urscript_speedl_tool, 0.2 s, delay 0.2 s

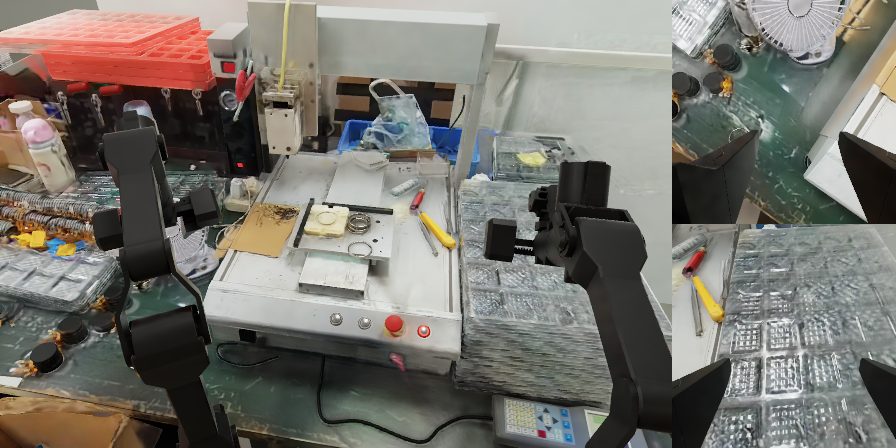R 323 496 563, 15 66 74, 98 0 -19, 86. L -293 520 613, -15 91 38, 92 -1 39, 55. Camera 778, 0 62 78, 100 0 0

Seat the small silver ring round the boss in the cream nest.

speedl(in_tool([0.000, 0.000, 0.000, 0.00, 0.00, 0.00]), a=5) # right
rq_move(0) # right
speedl(in_tool([0.027, 0.198, 0.033, -0.14, -0.04, 0.37]), a=5) # left
rq_move(90) # left
